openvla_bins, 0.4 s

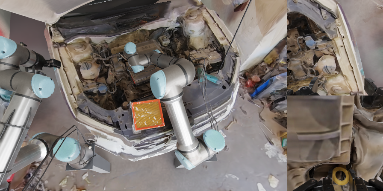R -148 -305 1293, -21 0 98, -92 34 -20, 34. L -490 -149 819, -5 4 100, -99 9 -5, 87. Camera 1046, 0 -51 -86

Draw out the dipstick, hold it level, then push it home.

128 129 131 128 128 128 1 128 128 128 128 128 128 255
